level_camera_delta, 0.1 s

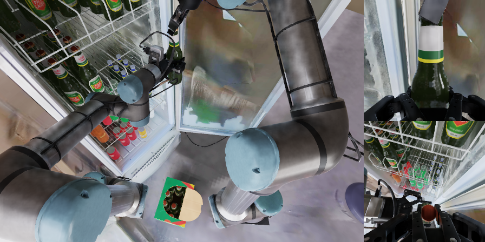R -24 412 619, -39 91 16, 38 0 92, 29. L -17 544 627, 44 31 84, 89 0 -46, 67. Camera 1695, 1 86 51, 100 -2 0

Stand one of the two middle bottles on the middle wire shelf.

R515500494500500500524 L488499509506485503460
